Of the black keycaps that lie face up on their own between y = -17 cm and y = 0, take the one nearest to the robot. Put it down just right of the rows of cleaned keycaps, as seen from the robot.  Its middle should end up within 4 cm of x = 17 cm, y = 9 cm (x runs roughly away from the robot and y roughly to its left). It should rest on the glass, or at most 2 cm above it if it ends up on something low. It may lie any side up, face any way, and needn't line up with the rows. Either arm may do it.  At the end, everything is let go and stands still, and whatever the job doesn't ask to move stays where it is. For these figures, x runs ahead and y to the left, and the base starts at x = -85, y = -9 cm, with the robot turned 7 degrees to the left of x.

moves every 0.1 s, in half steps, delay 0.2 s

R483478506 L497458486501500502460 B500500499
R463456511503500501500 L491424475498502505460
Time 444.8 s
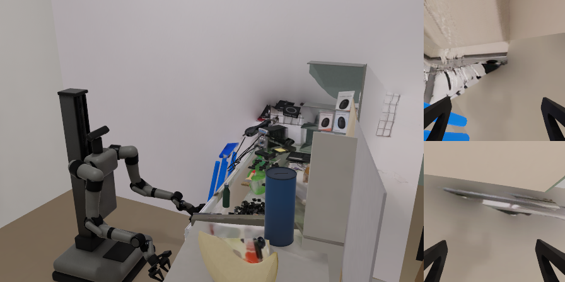C520 R444841649565567465470481407089e335785696 L491839780573568489466521408089e377784808

R451446513503502503500 L494396464497504503462
R444454509505502507500 L493400468498502507482
R444454511505502507500 L491402467498502507500
R446450508504502505500e463508511 L492396465498504507500
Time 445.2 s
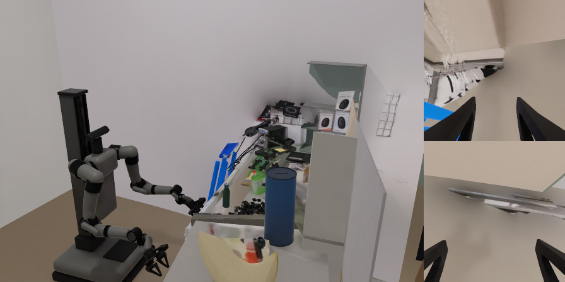C520 R437830652565569467470484406089e329786696 L489821775570570488464520409036e379782808

R449450511504502505500e469508513 L493396462498506507500
R448452514506502506500 L496394463496506508500
R450450515506502506500 L493394462496504508500
R450448513506502506500 L493392460496504508500e548466468
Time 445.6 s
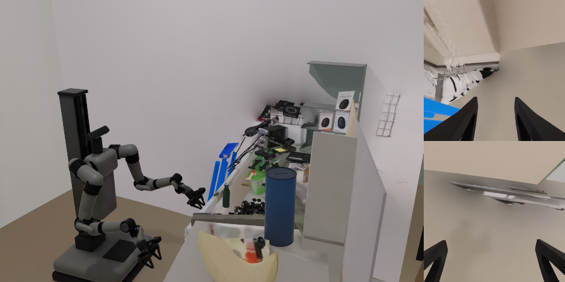C520 R427819654562572469469486406089e322788697 L488800769566573486461519410036e386778806

R450448515506500506500 L494392458494506508500
R450448513506500506500 L494392458494508508500
R450448515506502506500 L503394472496510501500
R468468511505502507500 L500432494502500506500
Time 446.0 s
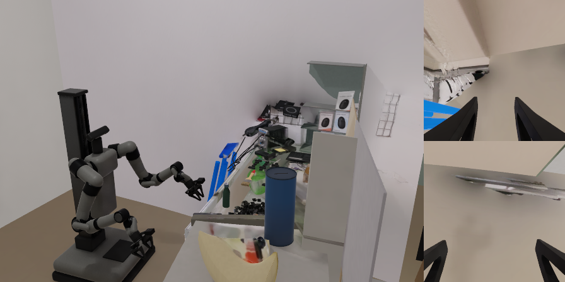C520 R418807656560575471469488406089e318786697 L486779758562576479455513411036e395769803

R470458510506500504500e473438501 L497432486497506503500
R477468506e472436499 L492456490498502507500
R484480497 L489476493502496512500
R478464503501502502500 L492454484499504509500
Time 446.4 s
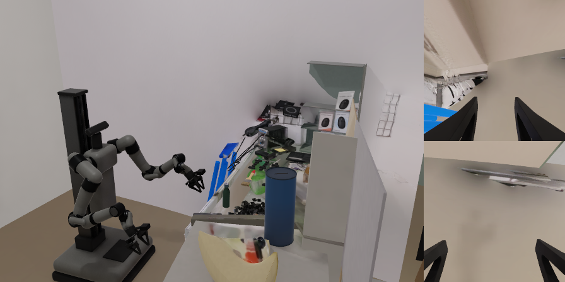C520 R412802659557578475470492405089e314778699 L487766757562575478454513412036e399757803

R474470505 L490458484501504508500
R487478500 L491472493503498508500
R479464505501500504500 L493450486498504507500
R475468507 L490456484499502509500
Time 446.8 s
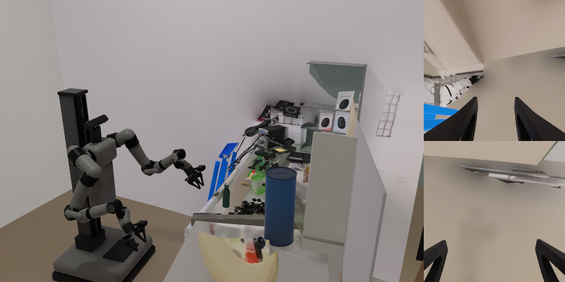C520 R410798660557578475469493405089e309768700 L486759754559578479453512412036e399747802

R466454505501502504500 L495434479498508505500
R477464506 L493452486500502506500
R486482503e480434498 L493466492502498506500
R479464507503500503500e478432497 L492448484498504507500
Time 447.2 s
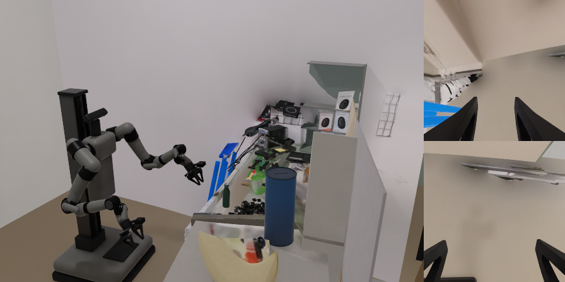C520 R405793661554580476468493405089e306758701 L486750751557579476450510414036e400737800

R474468505 L488460485500502511500
R468454507503500503500 L495434480496506506500
R479466507 L490448484501500508500
R467458509504502505500 L497428478497506503500
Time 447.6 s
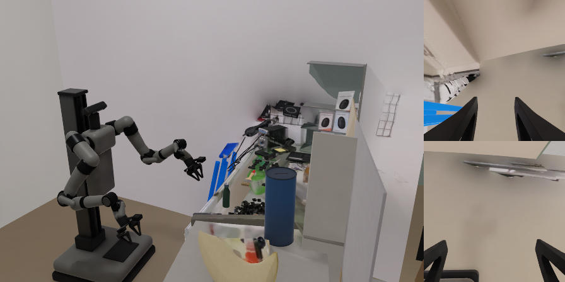C520 R401789662553582478468495405089e302748702 L485743748554581476449508414036e400726799

R480464509 L492450482498504507500
R486478503 L492468494503498508500
R477466508503500501500 L492450484500502506500
R477468508 L488456483501500508500
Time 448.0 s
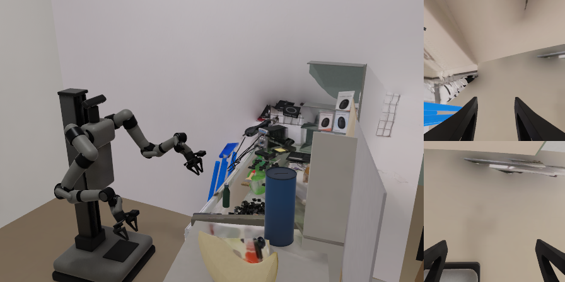C520 R398784663552582479468496405089e299737704 L485732745553581474448507415036e401715797

R469456509501500504500 L493434479498506505500
R481462507 L492448482498504507500
R484480503 L492468494503498508500
R479466505503500501500 L494452487500502506500
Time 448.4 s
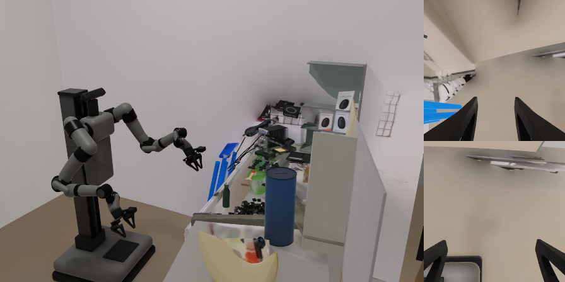C520 R393779664551584480468497405089e296727705 L484723742550582473446505416036e401705795

R479468507 L489460487501500508500
R469454509503500503500 L493434479496506506500
R479462507 L490446482499500509500
R467456509501500504500 L497428478497506503500
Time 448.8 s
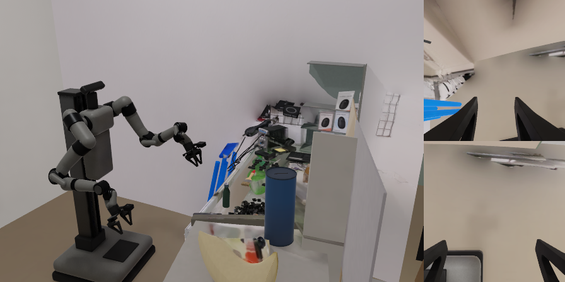C520 R390775665550585482468498405089e293716706 L483716739548584473446504416036e402695793

R479466507 L492450484500502506500
R485482505 L491470493503498508500
R479464505503500501500 L492448484498502505500
R481464507e487432494 L490456489500500506500
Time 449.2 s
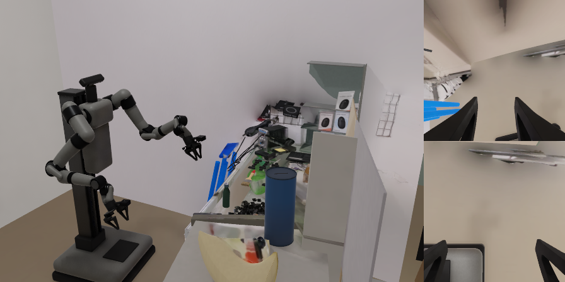C520 R386770667549586482468499405089e290706707 L483706736546584472445502417036e402684791

R471454508e478426497 L493436479499504504500
R480466505 L490450482500500506500
R468458507501502504500 L495430480499502503500
R480464503 L491448486502498506500
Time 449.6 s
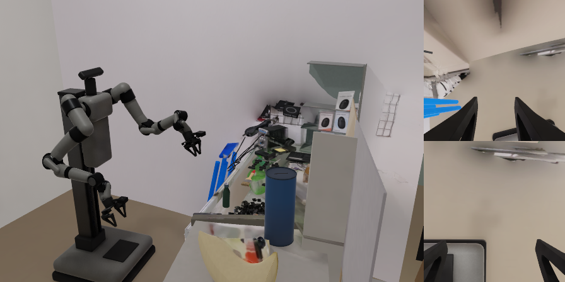C520 R382765669549586485468501405089e288695707 L482697733544585471444501417036e402674789

R487476500 L492474496502498506500
R496488501 L491490499
R499490498 L493502505
R501494497 L494510506
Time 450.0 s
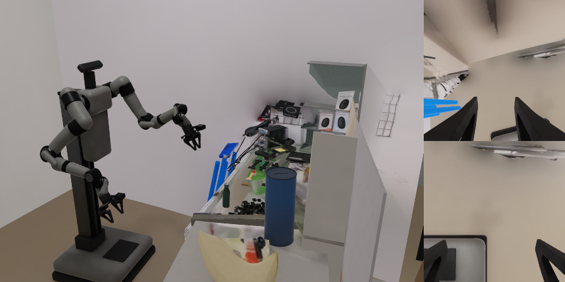C520 R379761669547587485468501405089e287687708 L482689730544585471444500417036e402666787

L496510506
L495508504
L497506503
L499502503
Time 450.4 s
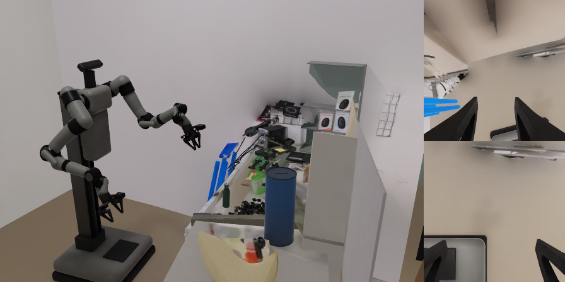C520 R379761669547587485468501405089e287686708 L481690731543586471444500417036e402665787

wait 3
B505500498
B510500497
B515500496
B518500495
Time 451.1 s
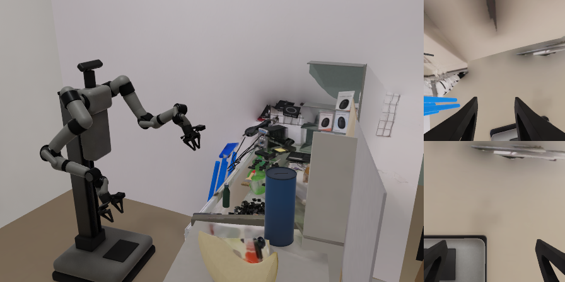C520 R379761669547587485467501405089e288686708 L481690730542586471444500417036e403666786

B519500495
B519500495
B519500496
B520500496
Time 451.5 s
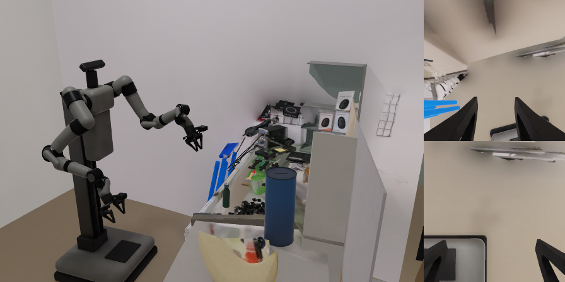C520 R383761667547587484466501406089e291686707 L485690727542586471443500418036e407666784

B520500496
B520500495
B519500495
B519500495
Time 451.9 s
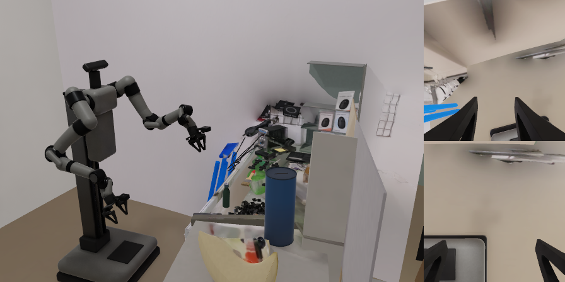C520 R387761665547587484466501406089e295686706 L490690724542586470442500418036e412666782

B519500495
B519500495
B519499496
B519499496
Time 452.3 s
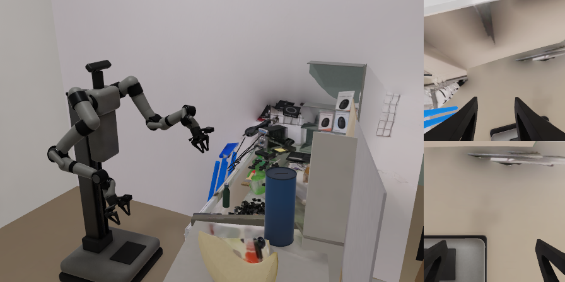C520 R390761662547587483465501406089e299686704 L494690721541586470441500419036e417666780

B519499495
B519499495
B519499495
B519499495
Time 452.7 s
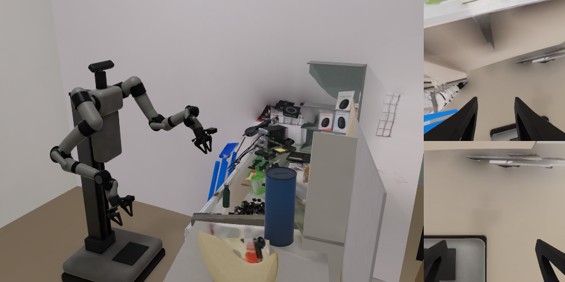C520 R394761660547587483464501407089e303686703 L498690718541586470440500420036e421666777

B519500496
B520500496
B520500495
B520499495
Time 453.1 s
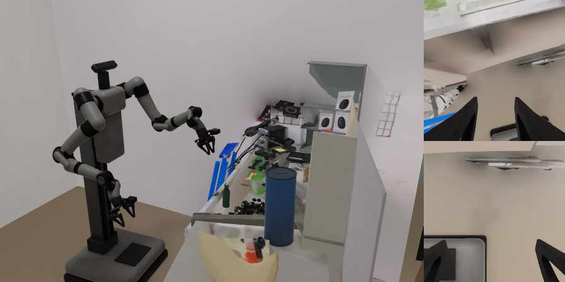C520 R397761658546587482463501407089e307686702 L502690715541586469440500420036e426666774

B519499495
B519499495
B519499496
B519499495
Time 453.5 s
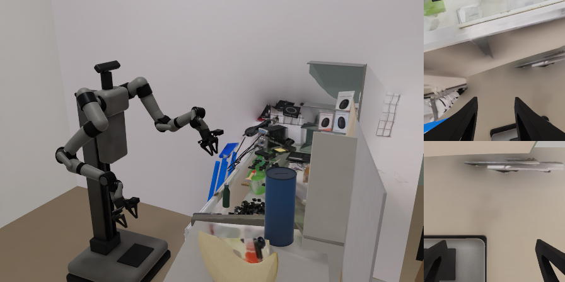C520 R401761656546587482462501408089e311686700 L506690711540586469439500421036e431666772

B519499495
B519499495
B519500495
B519500496
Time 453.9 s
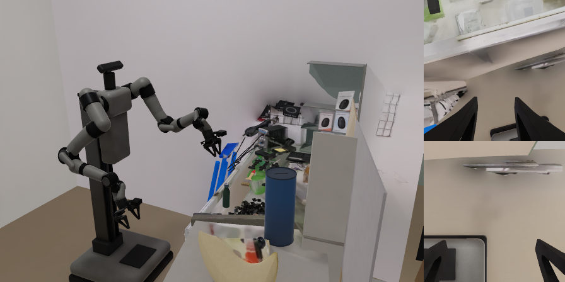C520 R404761653546587481461501408089e315686699 L510690708540586468438500421036e435666769

B519500496
B520499495
B520499495
B520499495
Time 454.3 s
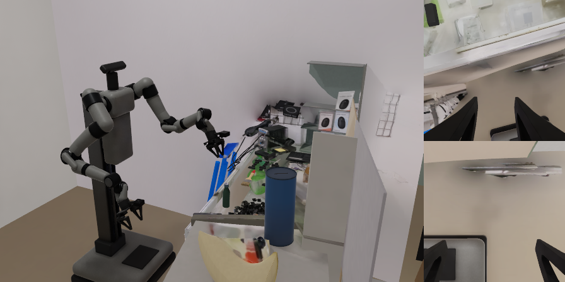C520 R408761651546587481460501408089e319686697 L514690705540586468437500422036e440666767

B519499495
B519499496
B519499496
B519499495
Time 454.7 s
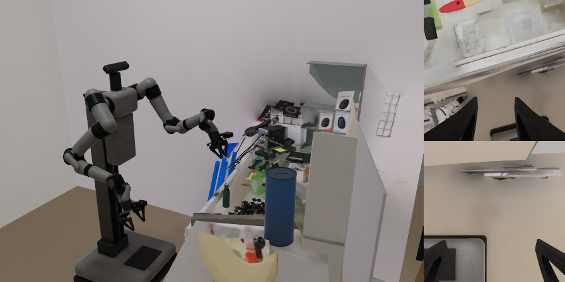C520 R411761648546587481459501409089e323686696 L518690701539586468437500423036e445666764

B519499495
B519500495
B519500495
B519500496
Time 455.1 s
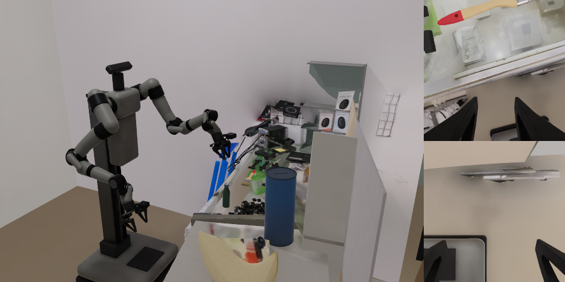C520 R415761646546587480458501409089e327686694 L522690697539586467436500423036e449666761

B520499496
B520499495
B520499495
B519499495
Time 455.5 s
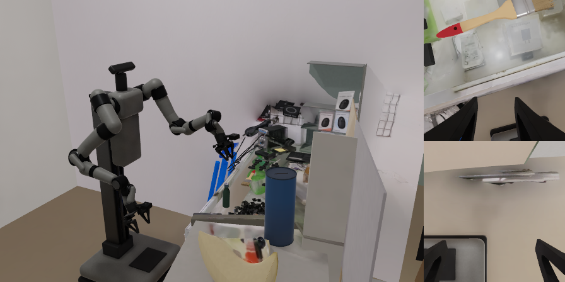C520 R418761644545587480458501409089e331686693 L526690694539586467435500424036e454666758

B519499495
B519499495
B519499496
B519500496
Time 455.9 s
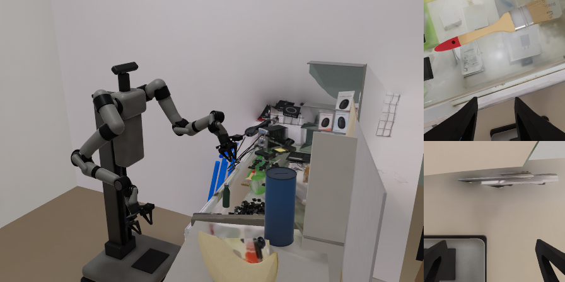C520 R421761641545587479457501410089e335686691 L530690690538586466434500425036e458666755

B519500496
B519500495
B519499495
B520499495
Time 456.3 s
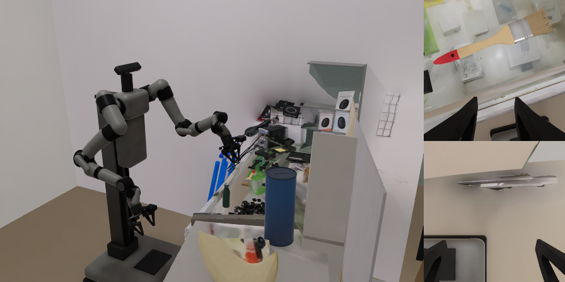C520 R425761639545587479456501410089e338686689 L534690687538586466434500425036e463666752

B520499495
B520499496
B519499495
B519500495
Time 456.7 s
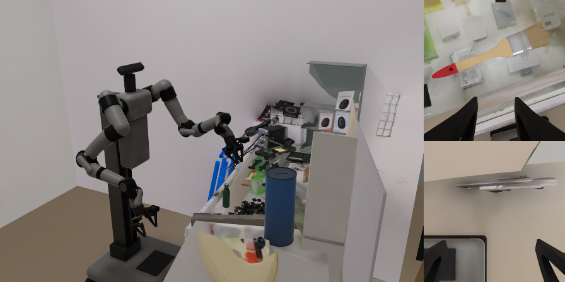C520 R428761636545587478455501411089e342686687 L537690683538586466433500426036e467666749

B519500495
B519500495
B519499496
B519499496
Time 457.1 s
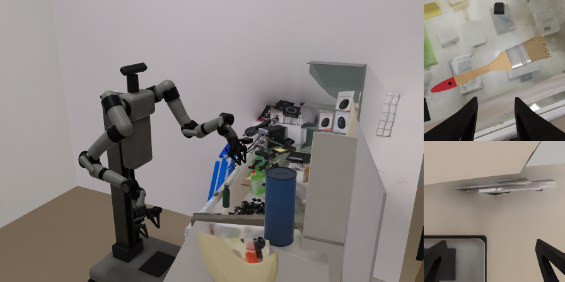C520 R432761633544587478454501411089e346686686 L541690679537586465432500427036e472666746

B519499496
B520499495
B520499495
B520499495
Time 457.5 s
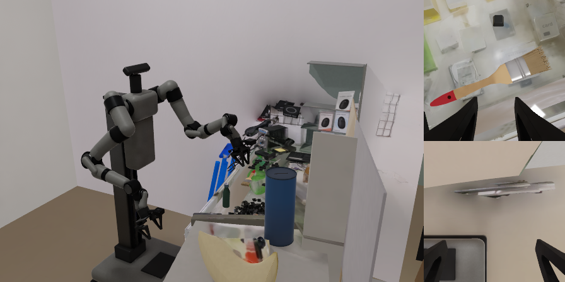C520 R435761631544587477453501412089e350686684 L545690676537586465431500427036e476666743

B520500495
B519500496
B519500495
B519499495
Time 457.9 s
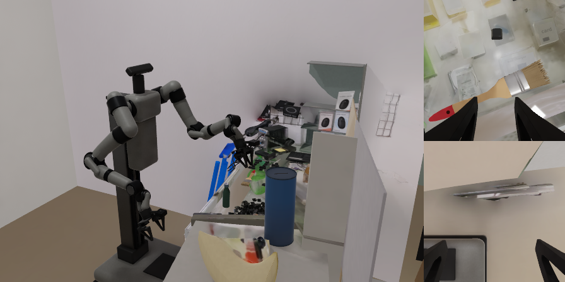C520 R438761628544587477452501412089e354686682 L549690672537586465431500428036e480666740

B519499495
B519499496
B519499496
B519500495
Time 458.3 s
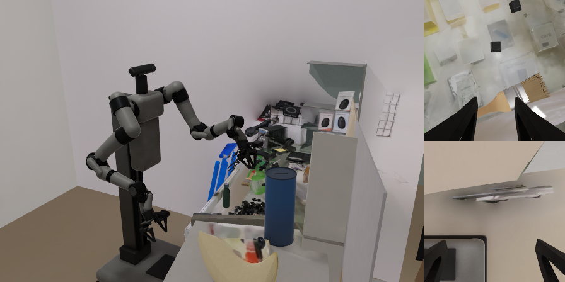C520 R441761625544587477451501413089e357686680 L552690668536586464430500429036e485666737

B519500495
B520500495
B515499497
B510499498
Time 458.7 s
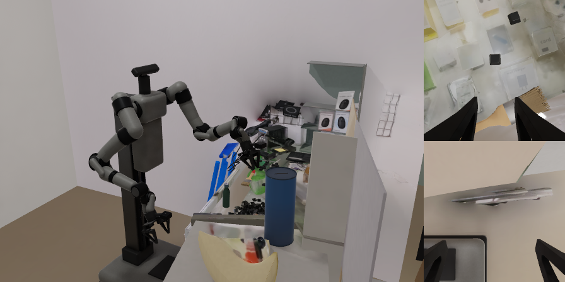C520 R444761622544587476450501413089e361686678 L556690664536586464429500429036e489666734

hold
hold
hold
hold
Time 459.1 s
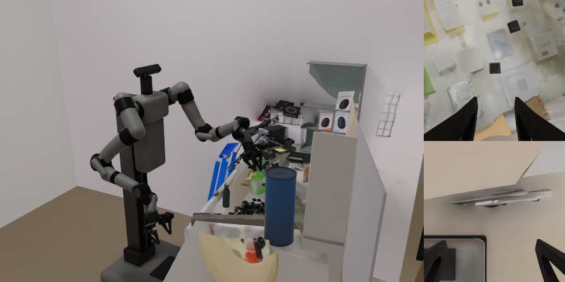C520 R446761621544587476450501413089e363686677 L557690663536586464429500430036e491665732

L508512493500496500500
L514524485500494500500
L516524484502492499500
L511514487e490498476
L509504483
L503508485497500502500
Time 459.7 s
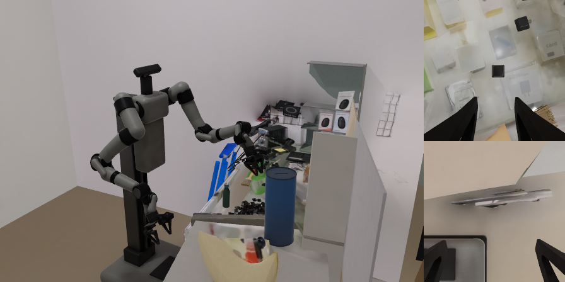C520 R446761621544587476450501413089e363686677 L560696662538587468433502426036e490665730

L505512493
L508508493
L507506492e491500484
L507504492e489502481
